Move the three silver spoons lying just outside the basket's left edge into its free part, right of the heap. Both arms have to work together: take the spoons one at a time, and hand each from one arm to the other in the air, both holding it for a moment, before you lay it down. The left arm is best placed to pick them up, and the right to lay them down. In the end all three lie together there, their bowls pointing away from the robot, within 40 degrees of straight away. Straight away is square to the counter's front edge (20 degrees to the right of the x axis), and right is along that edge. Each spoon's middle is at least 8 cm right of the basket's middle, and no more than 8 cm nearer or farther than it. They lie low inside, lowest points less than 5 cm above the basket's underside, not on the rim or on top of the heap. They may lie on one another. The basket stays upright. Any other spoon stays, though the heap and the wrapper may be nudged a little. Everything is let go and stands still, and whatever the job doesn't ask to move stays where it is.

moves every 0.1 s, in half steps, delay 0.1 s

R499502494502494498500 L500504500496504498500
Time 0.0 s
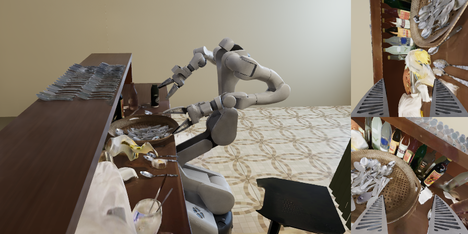C520 R473642765426567490456464582119e578606833 L487649639407536494536593503119e649612666

R498504486504490498500 L500508502494508495500
R491502475508478497500 L499512508489518489500e505512406
R490508463509470493500e464464514 L499518510484524484500e498516379
R485506454513460493500e450454514 L495518511476532481500
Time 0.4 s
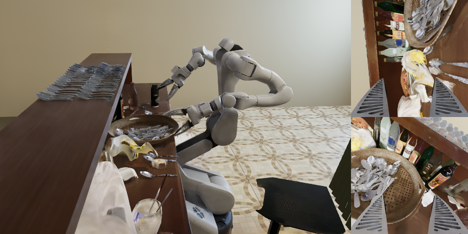C520 R472643760430569483445462574119e572603834 L488652638410544499544590492119e648614653

R495518441515454488500 L494522513474536479500
R492516443517452488460 L494524515472540479500
R484512442517452490460 L494526515472540479500
R486510442515452492460 L494526513470540477460
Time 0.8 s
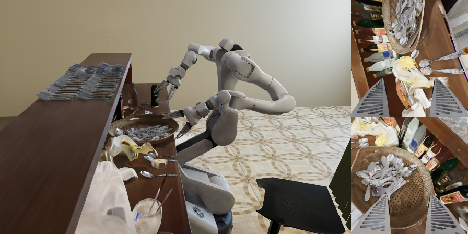C520 R470647748444577470421461547075e560595835 L488659640420559511552578465119e640617627

R487508438515450492460 L495526509470540477460
R489512436515450490462 L495526507470540477460
R489514436515452490485 L495526506470540477460
R468482428517448496500 L494526503470540478461e386416374
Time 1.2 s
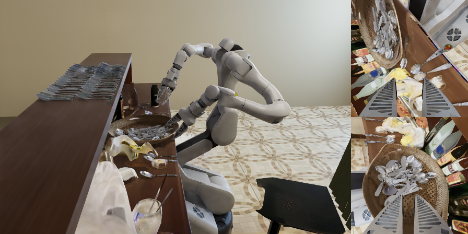C520 R471653738461584462408466520028e550590834 L489664642434573518553562441055e626615606

R460470447514460502500e375530470 L494512501481524488485e429418415
R460468429516446498500e349542449 L500518502479524486500
R458468409521430496500e327540428 L503528506476532477500
R458468391525418495500e307530410 L500530504471538475500e364382438
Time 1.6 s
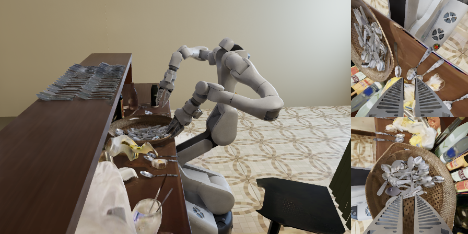C520 R470656734471587460405471506027e539597830 L489670643451585518544542421027e605597588

R459470379529406493500e293510390 L494526499468538476500e358364456
R462474377535398494500e287486375 L500530502470538477500
R465482385539394494500e287438369 L494524497470538478500
R463488399543396497500e298394366 L494524497470538477500
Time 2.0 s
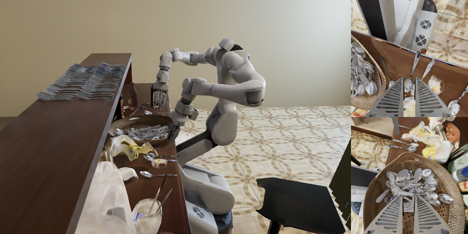C520 R468656720488588455405477480027e524602822 L491677644468594513530523407027e583580581

R458490423542406501500e325372373 L475514491470538484500e367532499
R454490442538418504500e355364381 L462514498467542486500e349514501
R452482464529440507500e398382406 L459528503471540493500e363514504
R455470473515464508500e441416435 L458540499470538501500e382516507
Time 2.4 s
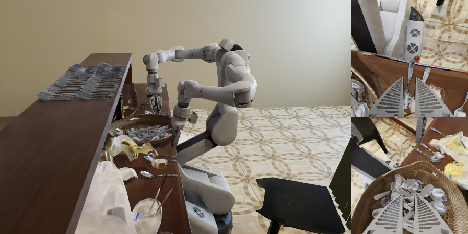C520 R465659706512596474427490432027e500590805 L495686645481598508520511403027e568582581

R476474481503486506500 L453544491473532509500e415512506
R495490493 L455544493480522516500e447508506
R500498498 L458526495490510517500e479504504
Re498466502 L477512503499502510500
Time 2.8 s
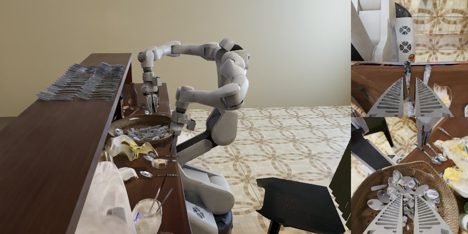C520 R462656704511596476432489428027e495581799 L490695644476597498507500400027e558585582

Re498466502 L494508501
R490486497 L500504502
R496494498
hold
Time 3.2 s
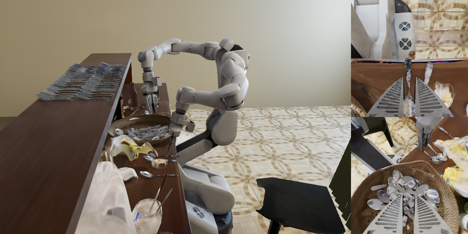C520 R462656704511596476432489428027e494578800 L489696644475597499506500400027e558585582

hold
L496504502
L494508501
L494508501
L494508501500498500500
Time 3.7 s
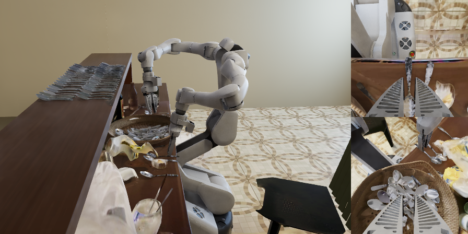C520 R462656704511596476432489428027e494578800 L489697644475597499507500400027e557586582

L494508501
L494506497
L496504496
L496506496498498500500
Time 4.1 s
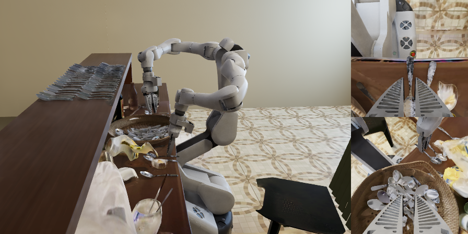C520 R462656704511596476432489428027e494578800 L488698645475597499507501400027e557588582

L496506496
L496504498
L498504496
L498504496
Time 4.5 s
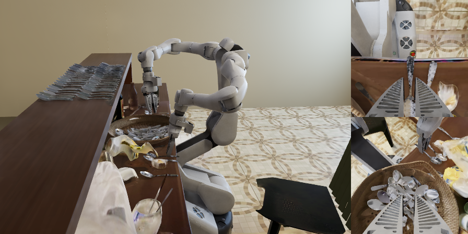C520 R462656704511596476432489428027e494578800 L487699645475597499508500400027e556588583

L498504496
L498504496
L500504496
L500504498
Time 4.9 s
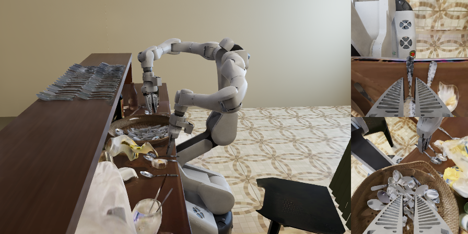C520 R462656704511596476432489428027e494578800 L487699645475597498508500400027e556589583

hold
L498502498e498490498
L498504498e498490498
L500500500
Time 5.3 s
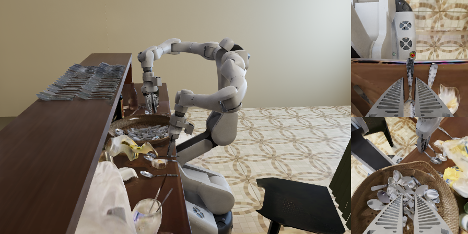C520 R462656704511596476432489428027e494578800 L488700645476597498508500400027e556589583

hold
hold
hold
hold
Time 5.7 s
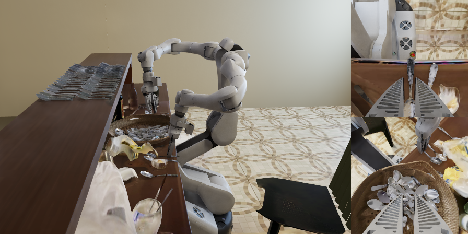C520 R462656704511596476432489428027e494578800 L488700645475597498508500400027e555588583

L500500498500500498495
L500500498500500498495
L500500498500500498489
L502500502500500498489
L504500502500502498490
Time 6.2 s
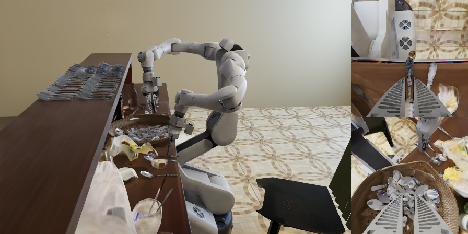C520 R462656704511596476432489428027e494578800 L488700644475597498508500400012e555588583

L504500502500502498493
L504500502500500498494
L504500502502500498495
L504500502502500498495
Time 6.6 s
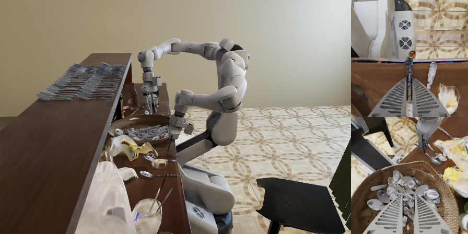C520 R462656704511596476432489428027e494578800 L488700645475597498508500400010e555588583

L504500502500500498505
L504500502
L504500502
L504500502
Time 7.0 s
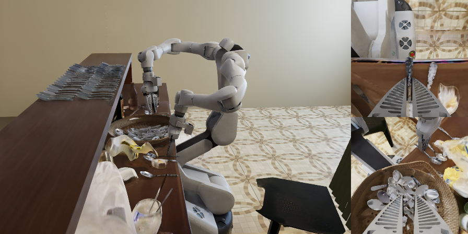C520 R462656704511596476432489428027e494578800 L488700645475597498508500400010e555588583

L504500502
hold
hold
hold
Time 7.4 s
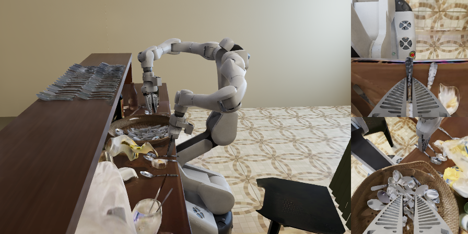C520 R462656704511596476432489428027e494578800 L488700645476597498508500400010e555588583

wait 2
L502494500
L504488500
L505476507500506502500
Re500464500 L505464513500512504500
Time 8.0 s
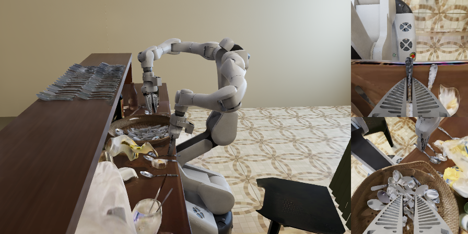C520 R462656704511596476432489428027e494577800 L489699646477597499507500400010e555587583

Re500456500 L503448523500520504500
R488484497 L501434528500524504500
R494490497 L490424537497528506500
L483418542497530508500
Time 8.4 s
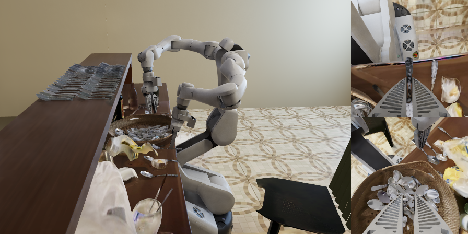C520 R462656704511596476432489428027e494572800 L491689651476597502493500400010e554584582

Re500470498 L471426559499534510500
Re500464498 L462434568497536510500
R490486497 L448446583496542514500e410470528
R494492497 L427446592498546520500
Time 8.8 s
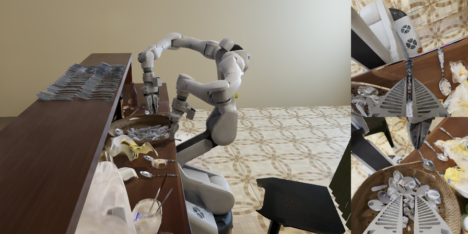C520 R462656704511596476432489428027e495568800 L489677665475596507466498406010e542581586

R502504496 L436468599498548518500
R507512495e499482494 L448482603496548514500
R514526487e495484489 L460488588497542510500e424488552
R513524477 L466488573499534510500e441474544
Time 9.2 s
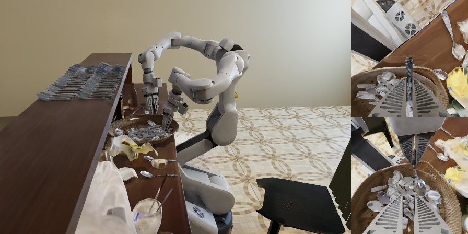C520 R463658702511596475431489428027e494567799 L481675683471595514438493422010e527580594

R519534476 L465482542499520510500
R523542478 L477486524499510506500
R518534486 L487494511
R513524491 L489498505e494468503
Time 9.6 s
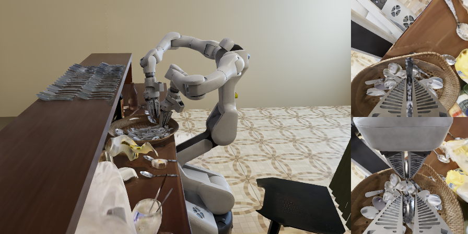C520 R466664698511596475432489428027e493567796 L477673689470594517431491428010e521577599

R506514497 L490498501e496468502
R504508500 L478484499501498506500
R502504502 L486492500
R502504502 L490496501
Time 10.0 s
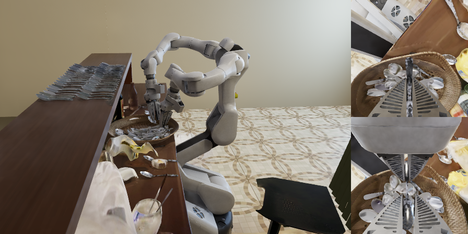C520 R467666697511596475432489428027e492568796 L478673689470594516431491428010e520574600

L490496501
L490496501
L490496501
L490496501
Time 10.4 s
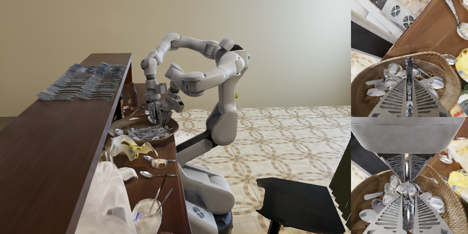C520 R467666697511596476432489428027e492568796 L477673689470594516431490428010e520574600

L494496501
L496496502
L496498502
L496498502
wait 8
R502506498
R502512496
